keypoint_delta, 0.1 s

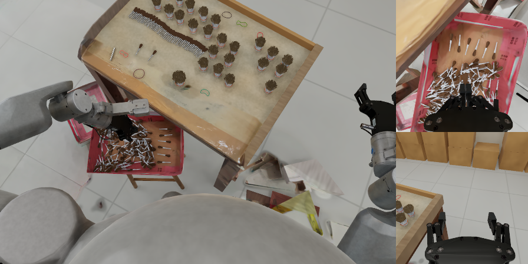R 438 593 297, 26 27 93, 96 -1 -27, 69. L -208 831 287, 39 92 8, 17 2 -99, 2. Camera 791, 0 95 32, 100 0 0

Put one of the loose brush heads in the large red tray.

L499535492497501492502502484
